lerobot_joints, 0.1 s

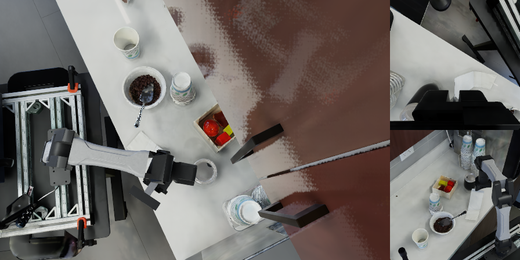R joints -17 117 106 -82 5 113, 386 -91 116, -7 -6 -100, -76 65 2, 0. Camera 444 -199 1246, 3 19 -98, 99 -12 1
{"j1.pos": -17.0, "j2.pos": 117.1, "j3.pos": 106.2, "j4.pos": -82.3, "j5.pos": 4.8, "j6.pos": 113.4, "grip.pos": 1}

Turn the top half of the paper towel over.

{"j1.pos": -21.3, "j2.pos": 120.7, "j3.pos": 104.6, "j4.pos": -78.3, "j5.pos": -2.3, "j6.pos": 116.0, "grip.pos": 0}
